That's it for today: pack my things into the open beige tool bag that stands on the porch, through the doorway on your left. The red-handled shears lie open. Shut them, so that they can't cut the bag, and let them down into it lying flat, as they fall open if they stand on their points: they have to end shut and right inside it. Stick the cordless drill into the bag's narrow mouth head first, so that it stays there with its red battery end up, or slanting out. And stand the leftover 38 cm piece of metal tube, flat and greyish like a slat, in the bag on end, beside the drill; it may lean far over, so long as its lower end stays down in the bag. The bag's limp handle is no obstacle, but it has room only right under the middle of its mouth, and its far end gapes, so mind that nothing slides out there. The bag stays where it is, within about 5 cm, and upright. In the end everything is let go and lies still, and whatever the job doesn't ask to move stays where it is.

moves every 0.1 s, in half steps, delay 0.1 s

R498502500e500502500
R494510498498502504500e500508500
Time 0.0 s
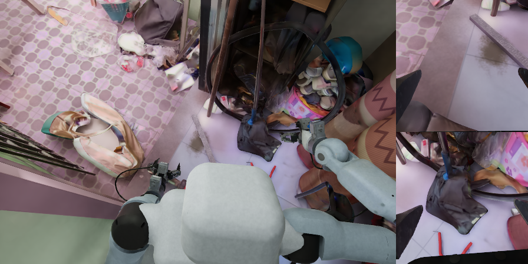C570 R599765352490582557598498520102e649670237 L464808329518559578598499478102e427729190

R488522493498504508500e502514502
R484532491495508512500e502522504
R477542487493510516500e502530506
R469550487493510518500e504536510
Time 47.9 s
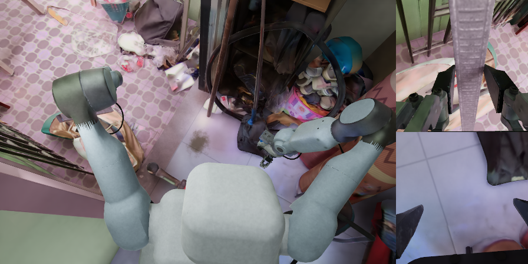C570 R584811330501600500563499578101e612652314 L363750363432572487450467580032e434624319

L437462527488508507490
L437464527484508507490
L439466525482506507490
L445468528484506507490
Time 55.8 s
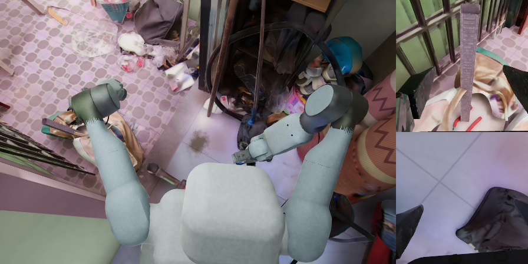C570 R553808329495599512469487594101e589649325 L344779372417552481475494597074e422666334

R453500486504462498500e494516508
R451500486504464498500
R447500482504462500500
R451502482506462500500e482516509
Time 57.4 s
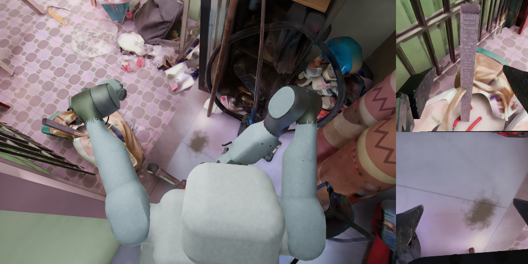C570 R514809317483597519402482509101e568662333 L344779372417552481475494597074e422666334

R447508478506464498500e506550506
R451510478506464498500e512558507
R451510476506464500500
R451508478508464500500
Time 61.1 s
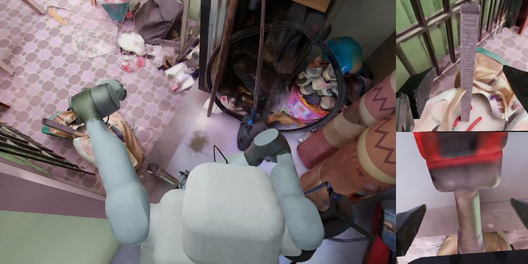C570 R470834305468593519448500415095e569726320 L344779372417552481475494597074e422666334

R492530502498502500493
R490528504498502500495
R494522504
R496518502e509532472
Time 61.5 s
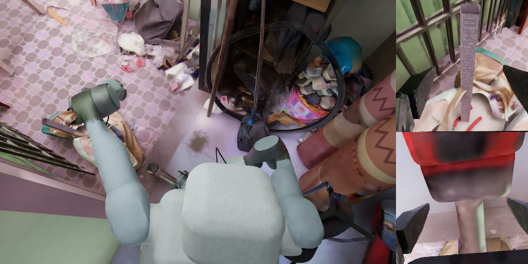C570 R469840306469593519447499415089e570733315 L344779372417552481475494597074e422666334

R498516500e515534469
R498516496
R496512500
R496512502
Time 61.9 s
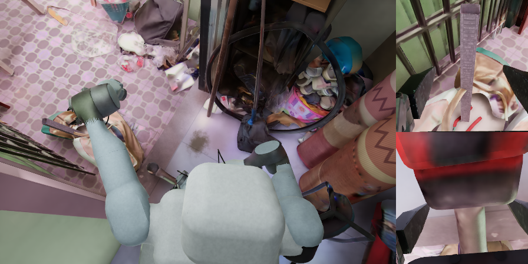C570 R468843307469593519447500415089e571737312 L344779372417552481475494597075e422666334

R496512500e503516484
R498508500e507518482
R502506496498500500460
R502502498500500500460
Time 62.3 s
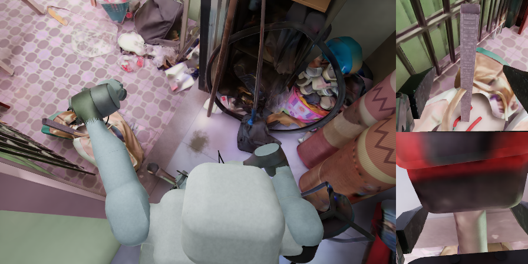C570 R467844307469593519448500415084e571739310 L344779372417552481475494597075e422666334

R502502500500500500460
R502502498500500500460
R504502502500502500460
R504502504502502498460
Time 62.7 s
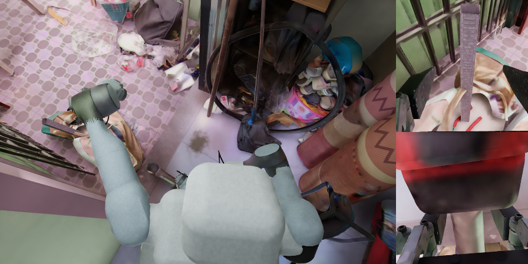C570 R467844306468593518448499415048e571739309 L344779372417552481475494597075e422666334

R504502504500500498460
R504502502500500500460
R504502502
R502502502
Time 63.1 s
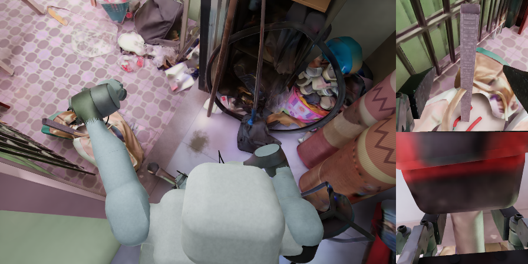C570 R467844306468593518448499415048e571739309 L344779372417552481475494597075e422666333

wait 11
R508472498 L518498507500500492500
R514442495 L535498516501500486500
R502416492 L545494522501500484500
R468424489500498510490 L531496513500500490500
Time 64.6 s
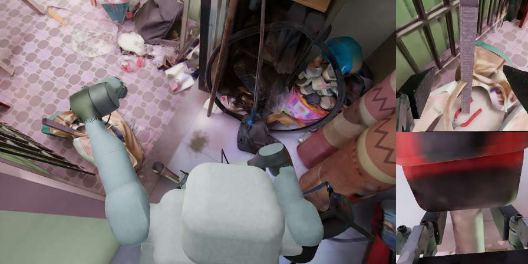C570 R474841307473594519446502416048e575738310 L348778374420557481475496597075e422664333

R464422492489506514490 L540496512501500488500
R480418501481514513490e525466523 L553496512501500482500
R479420513487514513490e521464527 L547494516503500484500
R477420525487516515490 L553490512501500484506e512466497
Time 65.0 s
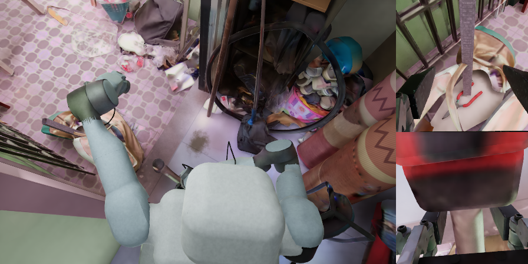C570 R474830306471595513441493420048e580734312 L356777376426564482474498597075e423659332

R487422519479520515490 L566490505499500480506e516462497
R485438515487514513490 L546488508501502488500
R485440525489516514490e527470513 L542486502500500490500
R493436522481522515490e535462514 L560488495501500484500
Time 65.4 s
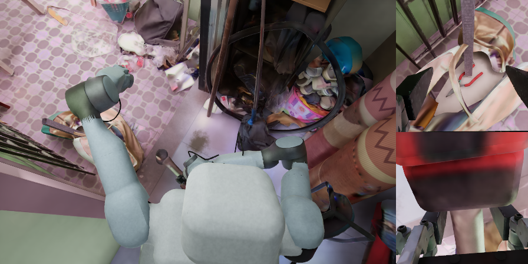C570 R476821311467594507431481430048e587729314 L367776377433572482474501597080e425653331

R491446522487514513490 L548488502503500488500
R493446530489516514490 L550488500501500488500e510472494
R499444524481522515490 L562488495499500486500
R493452522489516512490 L544486502500500490500
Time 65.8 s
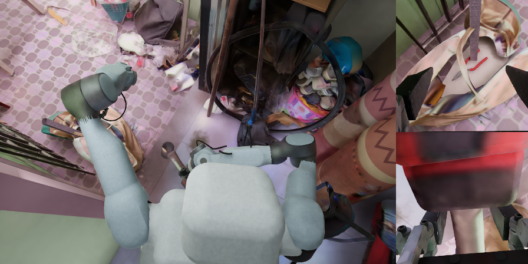C570 R480815315464593500423470444048e594724315 L378774377440578482474503597080e425648330

R493452530491516512490e526472505 L546488498501500488506
R499446524481522515490e534466502 L560486493501500486506
R499456524489516512490 L548488498500500490500e514472493
R501458532491518512490 L548486496500500490500e520472495
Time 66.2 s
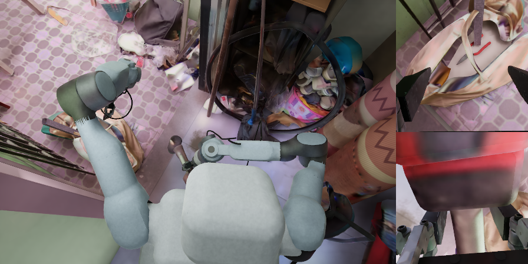C570 R485810320460592497417462460048e601720314 L388771376447583482474505597084e426642328

R501452526483522515490 L556482493501500488500
R499458524487516511490 L542484498500502490500
R501460530490518510490e522478499 L546486496500502490500
R503454526483522513490e528474495 L560484491501500488500
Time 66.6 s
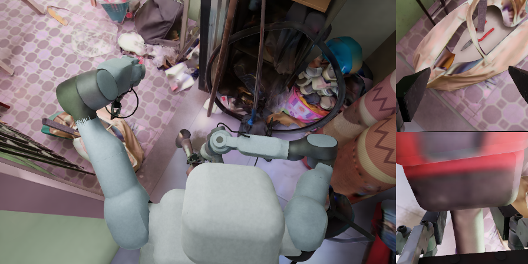C570 R490807325456590494413456476048e607718311 L397769375452586482475506597085e429638326

R499462524489516512490 L548486494500500490500e518474493
R503464530490518510490 L548486496500500490505e522474493
R503456526483522513490 L552482492501500488505
R499460526489516512490 L540486494502500492500
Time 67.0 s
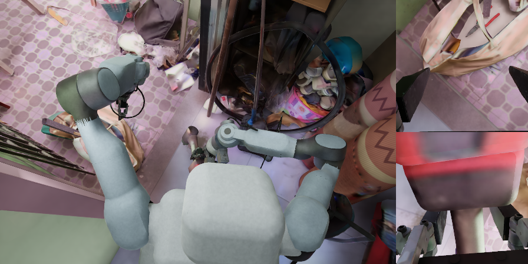C570 R495804329452587491413452495048e612715309 L408766373459589482475508597087e431633324

R501462530490518510490 L548486494500502490500
R501456524481522511490 L561484489501500488500e519474489
R497464524490516510490 L548484496500500490500e520476491
R503466532492516510490 L540482496500502492505
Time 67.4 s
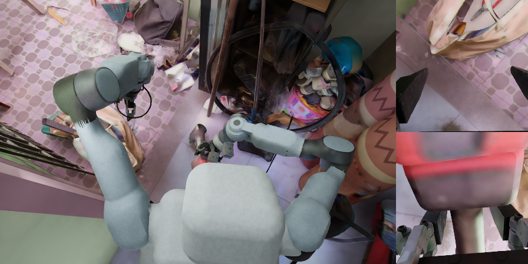C570 R500802333449585488414450513048e616713306 L419763372466592482476509597089e432629322

R503460526483522513490 L555482488501500488505
R497464522490516510490e512484499 L546486494500500490500
R499468526490518508490e510482500 L548486494500500490500
R499462522481522511490 L558484491501500488500e515478487
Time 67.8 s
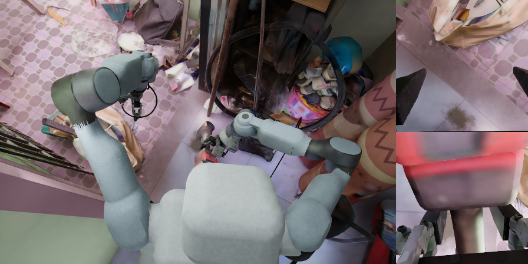C570 R505800338445583487418451530048e620711304 L427760370472594483477511597093e433626320

R497468520488514509490 L546484494500502490500e517480489
R501470528490516508490 L542484494502502492500
R497460526481522511490 L557484489501500488500
R493464522489516512490 L546486494500500490500
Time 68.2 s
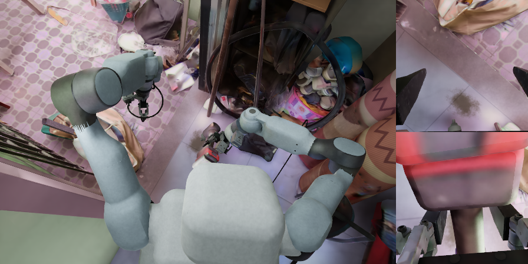C570 R509798340442580484425454547048e622710303 L438757369479596483478512597093e435623318

R497470524490518510490 L546486494500500490505
R495466520481522511490 L561484489501500488505
R489468518488514509490 L548486492500500490500e508486490
R493470522488516507490 L546486494502500490500e508486490
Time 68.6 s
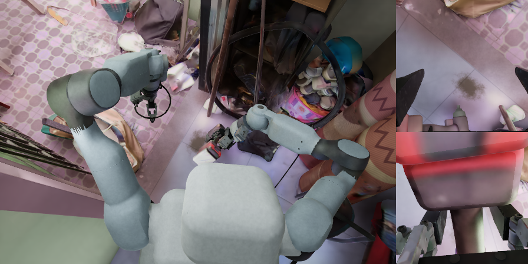C570 R513797343438577483433459562048e624709301 L448755367486598483479514597097e435621316

R493466520480522509490 L556484493503500488500
R489468520488516509490 L544488494500502490500
R491472520488516509490 L546488494500502490500
R489468516480520509490 L560486491501500486500
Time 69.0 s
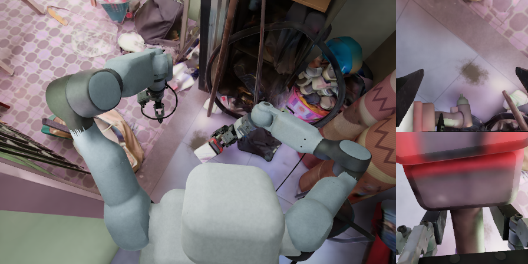C570 R516796346435574482442467575048e625709300 L457752365493598483480515597097e436619314

R485470515488514507490e500492504 L548488494500500490500
R487472519488516507490 L546490494500500490505
R485468515480520509490 L561488489501500486505
R487472513488514507490 L546490492503502488500
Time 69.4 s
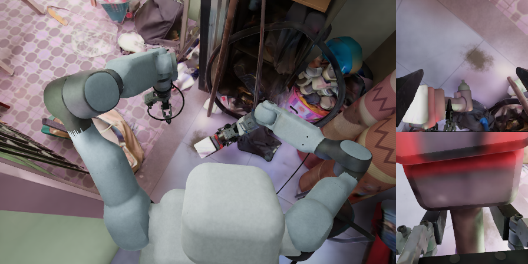C570 R517795347432570481453478586048e625709300 L468750363501599483481517597099e435618314

R485474515488514507490 L546490492503502488500
R481470513480520509490 L562490491501500484500e504494496
R479470513488514509490 L548492492501500488500e508494498
R479472511486514509490 L544496494501502488500
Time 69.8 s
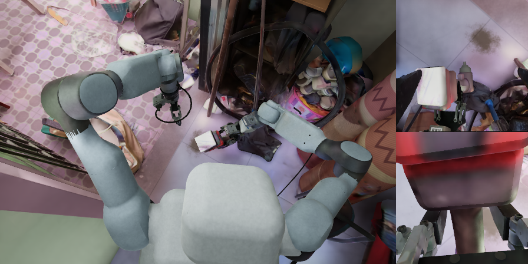C570 R519794348429567480465490593048e625710299 L479749361511598484482518597101e434618313

R477470511478520509490 L563498489501500482500
R479474511488512507490 L546500490501500488500
R476474509488510507490 L541504490501502488500
R472470507484512509490 L546506492501500484500
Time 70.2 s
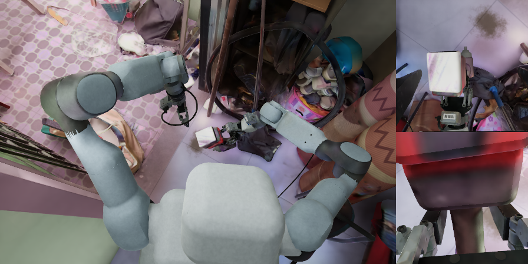C570 R519794349426564480476502597048e625711299 L488748360519597485484519597101e433618313

R472470507486512509490 L547508488501500486500
R476472507494508508490e498494506 L526506491500500492500
R476472505494506508490e498494508 L522504493500502492500
R476472505494504506490 L522506495500500490500
